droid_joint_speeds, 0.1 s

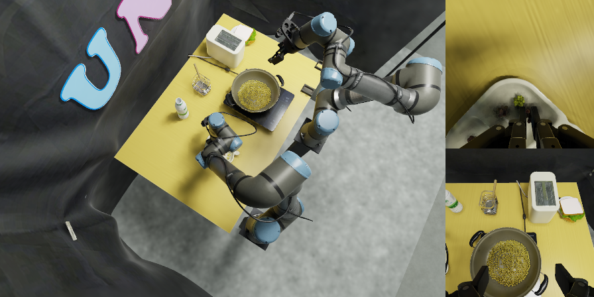R joints -73 -55 -111 -78 83 15, 379 -363 414, 47 0 -88, 1 -100 0, 87. L joints -108 -110 -116 -45 91 6, 445 23 20, 0 0 -100, -42 -91 0, 10. Camera 196 374 1440, 13 -22 -97, -85 -53 1

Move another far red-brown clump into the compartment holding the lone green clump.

[0.00, 0.00, 0.00, 0.00, 0.00, 0.00, 0.00, 0.14, 0.26, -0.10, -0.16, -0.02, -0.56, 1.00]
